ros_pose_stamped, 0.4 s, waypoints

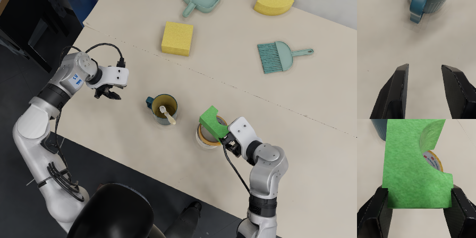R 352 -101 155, 24 69 -68, 94 -34 -1, 41. L 321 232 139, 13 -42 -90, -93 -37 4, 31. Camera 134 -65 928, 24 13 -96, 47 -88 0
right_pose: {position: {x: 0.3520, y: -0.1008, z: 0.1545}, orientation: {x: -0.751, y: -0.525, z: -0.324, w: 0.236}}
right_gripper: {position: 0.0407}
left_pose: {position: {x: 0.3209, y: 0.2318, z: 0.1388}, orientation: {x: 0.809, y: -0.543, z: 0.175, w: 0.142}}
left_gripper: {position: 0.0313}

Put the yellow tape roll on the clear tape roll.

right_pose: {position: {x: 0.3522, y: -0.1001, z: 0.1554}, orientation: {x: -0.750, y: -0.525, z: -0.325, w: 0.236}}
right_gripper: {position: 0.0000}
left_pose: {position: {x: 0.3012, y: 0.2893, z: 0.1301}, orientation: {x: 0.855, y: -0.473, z: 0.186, w: 0.108}}
left_gripper: {position: 0.0319}
